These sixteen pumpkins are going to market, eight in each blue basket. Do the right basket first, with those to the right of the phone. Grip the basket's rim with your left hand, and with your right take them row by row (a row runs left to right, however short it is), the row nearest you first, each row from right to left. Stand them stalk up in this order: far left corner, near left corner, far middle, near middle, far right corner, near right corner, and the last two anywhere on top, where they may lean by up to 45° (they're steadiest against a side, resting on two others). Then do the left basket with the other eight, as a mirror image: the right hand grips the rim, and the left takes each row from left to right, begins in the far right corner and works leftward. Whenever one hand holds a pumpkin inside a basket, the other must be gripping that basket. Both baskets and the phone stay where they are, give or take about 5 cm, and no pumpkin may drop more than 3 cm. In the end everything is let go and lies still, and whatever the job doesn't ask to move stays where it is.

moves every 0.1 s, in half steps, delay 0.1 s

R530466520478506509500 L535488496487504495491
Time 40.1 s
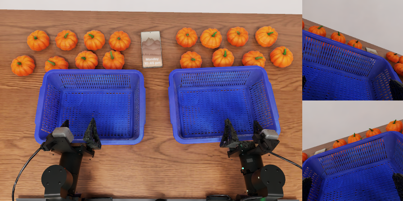C569 R571683303500511599595530497088 L448682303509512599594465495089

R559430538456512519500 L569474495474508489491
R589388558441524525500 L605460493460510487487
R595358571445530525500 L610448497454502484491
R598360578447536522500 L622462497447504481489
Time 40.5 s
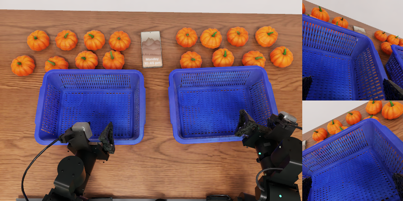C569 R582679307510547588590533472088 L465683301525534591592462489074

R603366580447542518500 L633470496442506475493
R603376574452546509500 L640478498445508471493
R602380568461550501500 L644484498446510469500
R573414545482536494500 L647498499456512467500
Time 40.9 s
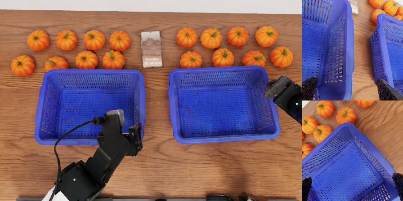C569 R597661319516583553576524440088 L490684300534565568589455499062

R548446527501524491500 L650498502466514465500
R514478512504510494500 L631506502474512470500
R497492519505502496500 L608514500477510477500
R496494517505502496500 L570502497487506484500
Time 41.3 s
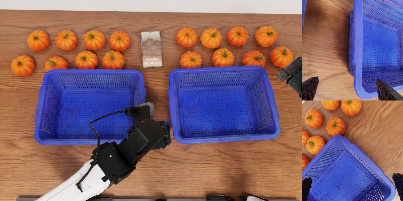C569 R602657322522584550572520434088 L510690300545572553584445503062

R498492516505502496500 L542488497495504487500
R500494511 L510490502500502494500
R501494508 L489506509501500502500
R501494508 L490506506
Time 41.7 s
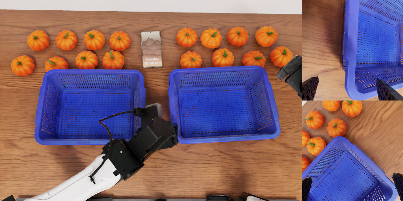C569 R601657323522584550572520434088 L512692300547573550583444504062

R501494508 L491506504
R501494508 L496504502
R501494508 L496504502
R503496507 L496504502
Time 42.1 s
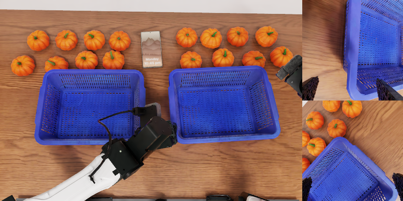C569 R601657323523583551572520434088 L512692300546573550583444505062

R502498506 L496504502
R502498504 L496504502
L496504502
L496504502
hold
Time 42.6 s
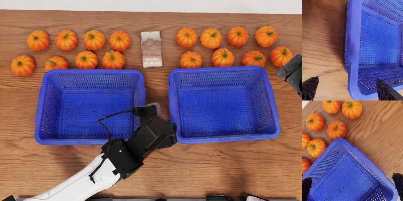C569 R601657324524583551572520433088 L511693300546573550583445504062

hold
hold
hold
hold
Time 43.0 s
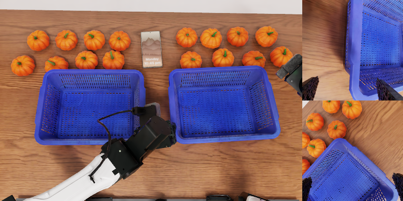C569 R601657324524583551572520433088 L511693301546573551584445504062

R501496502
hold
R521524530501484497492 L526498511502496495500
R542550558500468494492 L553494523507494491500
R556568587496452486487 L550512536504490494500
R557572600497442482490 L541516546504486494500
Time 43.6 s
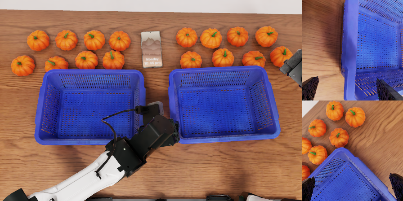C569 R608662334523581554578518440076 L515696303547572551583444504062

R551572607498434479486 L538514545504492494500
R550568609501432478490 L541514537503500497500
R549572607503432475485 L532500525503502497474
R548578605503432475489 L523486519503502497474
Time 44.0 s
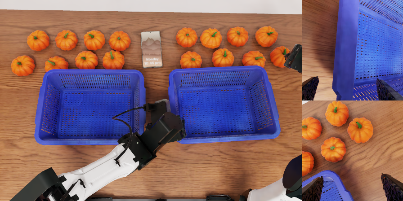C569 R617676350516580557591510461059 L520702307546572552583444505055

R550580605503432477486 L509492505501502497462
R553578606505434476490 L499506498498500501473
R545576592505436481488 L497508497499500503478
R537576578502440484492 L497508499499500503484
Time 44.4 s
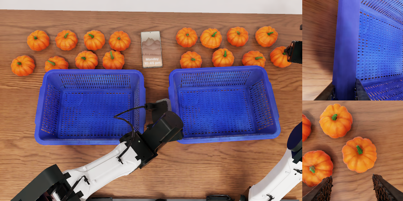C569 R627692369508580559599499489040 L520703308546572552583444505017

R519544544502456490500 L497508499499500503484
R508514518504470494500 L499508498498500501484
R488502507503484497500 L499508498
R478506514504490498500 L498508496
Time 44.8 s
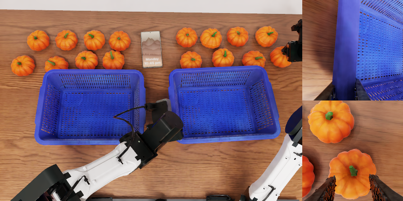C569 R630702377501581559599493508035 L520703308546572552583444505017

R482510508 L497508499
R482514499 L497508499
R486518493494496502500 L497508499
R491516493 L497508499
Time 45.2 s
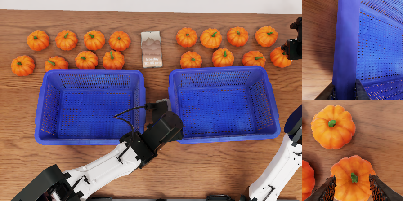C569 R630701379501579561599491509035 L520703308546572552583444505017

R492514492 L497508499
R492514492 L497508499
R492514492 L497508499
R492514492497496503500 L497508499
R492514492497496503500 L497506499
R491514493497496503500 L497506497
R492514492497496503500 L498506496
R492514492497496503500 L497506497
R492512492 L498506496
R492514492 L498506496
R496536495 L498506496
R499558498497498503500 L498506496
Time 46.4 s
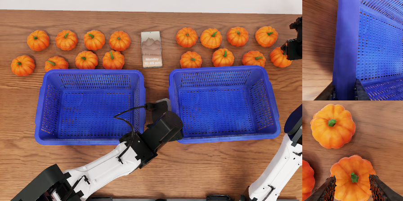C569 R630702379502579561599491509035 L520703308546572552583444505017

R501576502495498504500 L498506496
R501590497493496505500 L498506496
R500572494493496505474 L498506496
R498546490493496505474 L498506496
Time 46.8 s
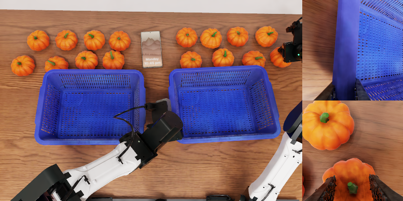C569 R630709381502578562599490509019 L520703308546572552583444505017

R498540486491498504481 L498506496
R498540486492498506492 L498506496
R498540486492498506495 L498506496
R498540486492498506500 L498506496
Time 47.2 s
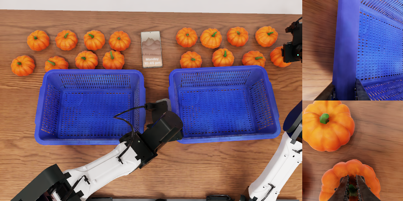C569 R631709381502578563599489510005 L520703308546572552583444505017

R499474487495498504500 L499506498
R501408491501498502500 L497506499
R499356498512494497497 L497506499
R501320508526488494497 L499506498
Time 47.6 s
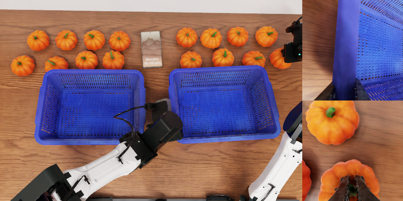C569 R629706379500581558599492511004 L520703308546572552583444505017

R469322493529480492497 L499506498
R438320482533474491497 L499506498
R401354455523478493497 L497506499
R367396441513482495497 L497506499
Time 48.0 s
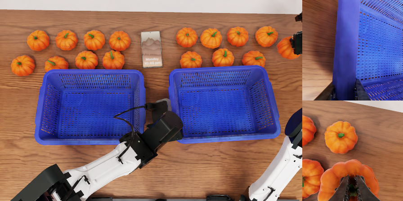C569 R626686378500576565598488515004 L520703308546572552583444505017

R341444430502480499497 L499506498
R337472427498482501497 L499504498
R345480426496484502497 L499506498
R351480424499488503497 L497506499
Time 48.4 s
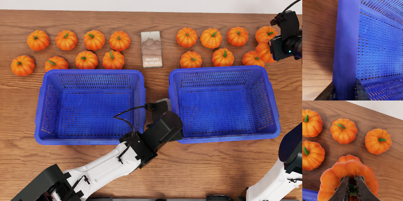C569 R599679368492576565595486528004 L520703308546572552583444505017

R352474425499488503497 L497506499
R353476423499488503497 L497506499
R354480425500488504497 L499506498
R355486424500490504497 L499506498
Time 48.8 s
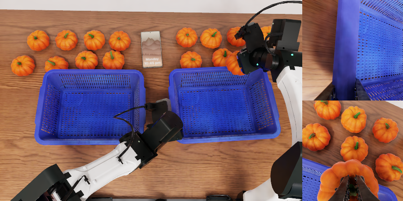C569 R572678356484578561591488539004 L520703308546572552583444505017

R364504429498490505497 L499506498
R374520431498490505497 L497504499
R401570444494492502497 L497504499
R424610454490494502497 L499506498
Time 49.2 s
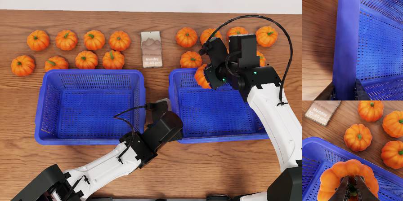C569 R544683345475578558585490551004 L520703308546572552583444505017

R462618466489496500497 L499506498
R485614476491498499497 L499504498
R499578483491500499497 L497504499
R502542484493500499497 L497504499
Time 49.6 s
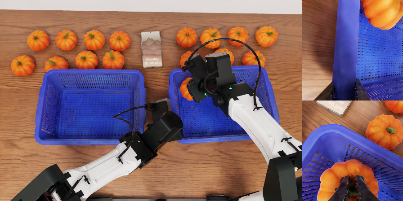C569 R539698342474579555584491553004 L520703308546572552583444505017

R501514491 L497504499
R501508493498502501497 L499504498
R502510490 L499506498
R502508490 L499504498
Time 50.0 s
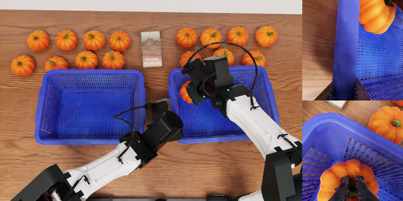C569 R539701342475580555584491553004 L520703308546572552582444505017

R501508491 L497506499
R501508491 L497504499
R501508491 L499504498
R501508491 L499504498
R501508491 L497504499
R501508491 L497504499
R500504494 L499506498
L499504498
L497506499
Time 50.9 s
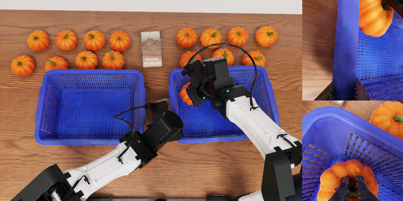C569 R539702341475581554585491553004 L520703308546572552582444505017

L497506499
L499506498
R500514506 L499506498
R498528512 L497506499
R499534509 L497506499
R501538502 L499504498
R502524499496500502533 L499504498
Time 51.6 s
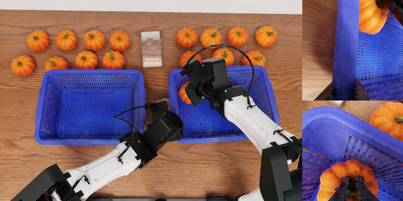C569 R539706342475580554585491552004 L520703308546572552582444505017

R501512502498500501533 L497506499
R504448500503498501519 L497506499
R506386500508496503500 L499506498
R550378527508490503500 L499506498
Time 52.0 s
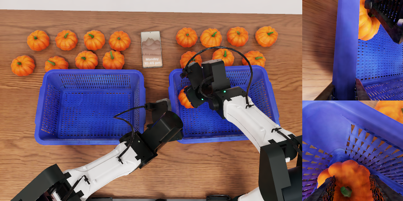C569 R540707338477585547585494553035 L520703308546572552582444505017

R587378568515484505500 L497504499
R628422579513480501500 L497506499
R639462572510474498500 L499506498
R638484570507470497500 L499504498
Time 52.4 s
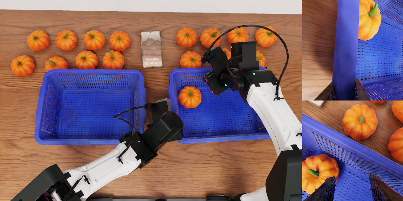C569 R556693347476583551585493553035 L520703308546572552582444505017

R639484572510468498500 L497506499
R638478575513468499500 L497504499
R638476575514468498500 L499504498
R635486574516470496500 L499504498
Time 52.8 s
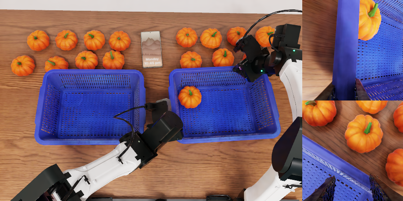C569 R585693359473585546580494560035 L520703308546572552582444505017

R630496571516470496500 L497504499
R599518560514472496500 L497504499
R571534550514474496500 L499506498
R534524529510480498500 L499506498
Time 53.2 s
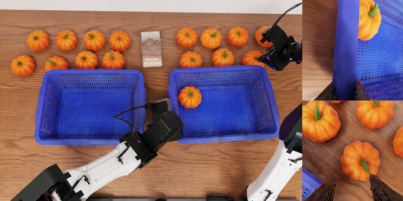C569 R605697369472584546575489566035 L520703308546572552582444505017

R511506517509484501500 L499504498
R491500515506490500500 L497506499
R479510517504492498500 L497504499
R480510515502494499500 L497504499
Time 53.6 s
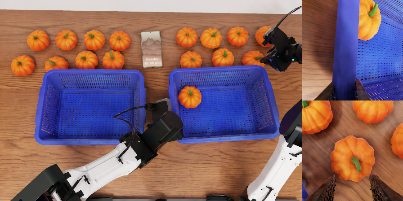C569 R606700369471584545572489569035 L520703308546572552582444505017

R484512509 L499506498
R497512503 L499506498
R504512500 L497506499
R504512500 L497506499
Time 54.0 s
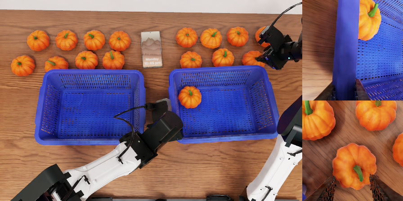C569 R603700371470584545570487570035 L520703308546572552582444505017

R503512501 L498506496
R503512501 L499506498
R503512501 L497506499
R503512501 L497506499
R503512501 L497506499
R503510501 L499504498
R503508501 L497506499
R503502501 L497506499
L499506498
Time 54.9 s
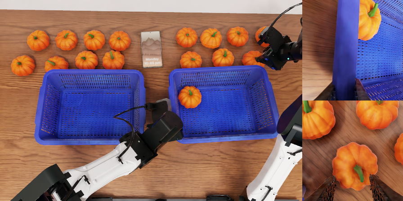C569 R603702371470585544570488570035 L520703308546572552582444505017

L497506499
L497506499
R503502501 L498506496
L499506498
L497506499
L497506499
L497504499
R506524508500506504500 L499506498
R509550516497512508500 L499506498
R509570516492518512500 L497504499
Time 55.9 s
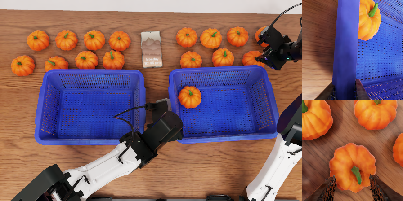C569 R604704373471584546571486569035 L520703308546572552582444505017

R505580511488522514500 L497506499
R502552504490516513473 L499506498
R500528496491512510473 L499504498
R499528492492508506480 L497506499
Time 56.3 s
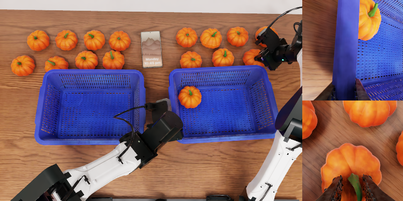C569 R605711376470583547575490565015 L520703308546572552582444505017

R500528489491506504490 L497506499
R500530489490504502494 L498506496
R502530488490504502494 L498506496
R502466490496504500494 L497506499
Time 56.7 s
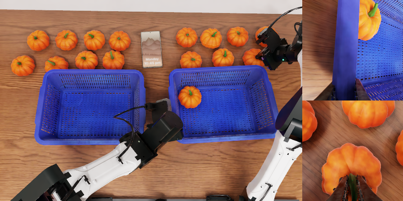C569 R605710376469583547576492564007 L520703308546572552582444505017

R503400492501502497494 L497504499
R501346497515496494495 L497506499
R501308513534490488495 L497506499
R471318477533480491495 L497506497
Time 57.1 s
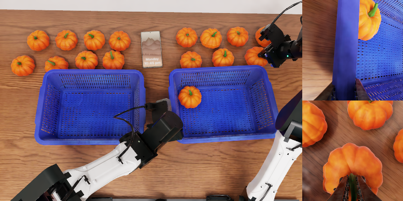C569 R604702374469584545576494564006 L520703308546572552582444505017

R443322448532474493495 L498506496
R416360418524470490495 L497506499
R397410400514468486495 L497506499
R376452391505466487495 L497506499
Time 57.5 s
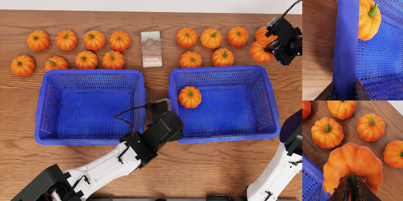C569 R598681365467580550569484571006 L520703308546572552582444505017

R368474382500464489495 L498506496
R371478374497466493495 L498506496
R377474372498466494495 L497504499
R378476373497470497495 L497506499
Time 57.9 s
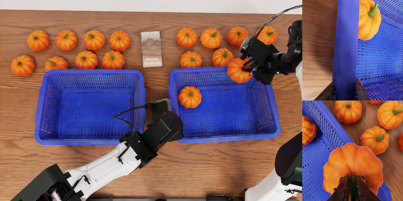C569 R575680346460583539554486583006 L520703308546572552582444505017

R377482372496474500495 L497504499
R384500377496474502495 L497506499
R389516384497474503495 L497506499
R408548409498476505495 L499504498
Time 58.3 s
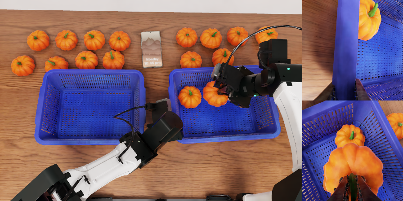C569 R554681327453584528537489592006 L520703308546572552582444505017

R423574424497476508495 L498506496
R452594447495480509495 L497506499
R469602461492482508495 L497506499
R481562475494488507495 L497506499
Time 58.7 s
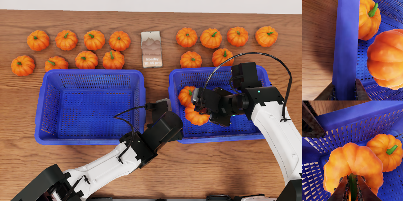C569 R542695317449583521525491596006 L520703308546572552582444505017

R486532478493490505495 L498506496
R493504488498498501495 L498506496
R500502494499502498495 L497506499
R500502494 L497506499
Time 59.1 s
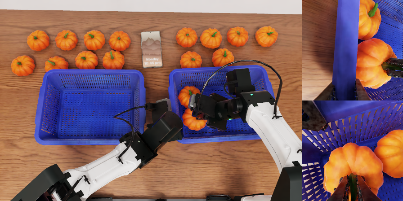C569 R542702315448584517523494597006 L520703308546572552582444505017

R500502494 L497504499
R500502494 L497506497
R500502494 L498506496
R500502494 L499504498
R500502494 L497506499
R500500494 L497504499
R500498494 L497506499
R498496496 L499504498
R499496498 L498506496
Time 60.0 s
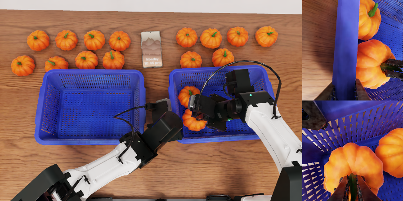C569 R542703315449584517523495597005 L520703308546572552582444505017

R499496498 L497506499
R499496498 L497506499
R499496498 L497506497
R500494500 L498506496
R500494500 L498504496
R497508493 L497506499
R493524488 L497504499
R494526485 L497506499
R496520491 L497506499
